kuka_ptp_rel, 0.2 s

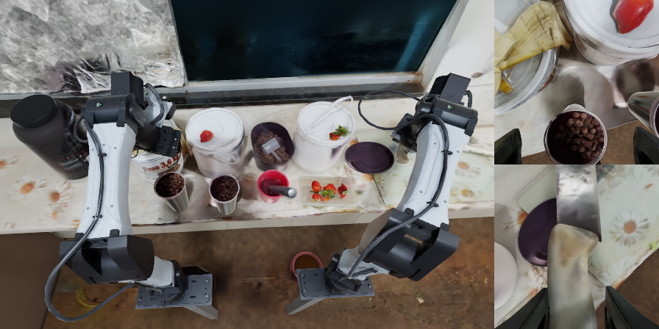R joints -31 83 92 -67 5 9, 293 -425 271, 41 -35 -84, -66 -75 -2, 37. L joints 3 85 99 -81 8 18, 314 223 273, 39 -12 -91, -28 -96 0, 76. Camera -119 21 836, 54 -2 -84, -5 -100 -1

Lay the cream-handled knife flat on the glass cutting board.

R: PTP_REL {A1 -3.69, A2 4.79, A3 -3.17, A4 6.72, A5 4.09, A6 6.12}
R: GRIP(31.5)
L: PTP_REL {A1 -2.99, A2 5.63, A3 3.36, A4 0.76, A5 1.65, A6 4.77}
L: GRIP(65.0)
